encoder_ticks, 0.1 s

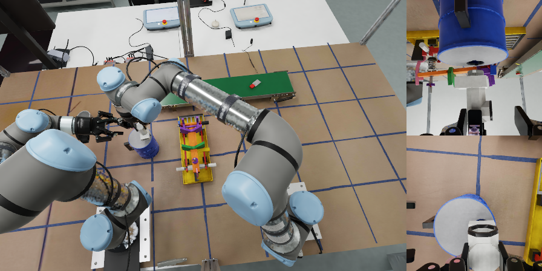R joints 136 -61 67 -98 -90 40, 394 226 242, 1 0 -100, 12 -99 0, 33. L joints -48 -94 -116 -118 46 -23, 409 314 234, 3 -92 -38, 100 3 0, 56. Camera -36 -11 1019, 42 -3 -91, -11 -99 -2
3596,1349,2811,931,1028,2507,33,1501,982,730,702,2569,1786,56

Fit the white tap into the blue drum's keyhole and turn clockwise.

3595,1350,2819,924,1029,2506,0,1501,982,730,702,2569,1786,56
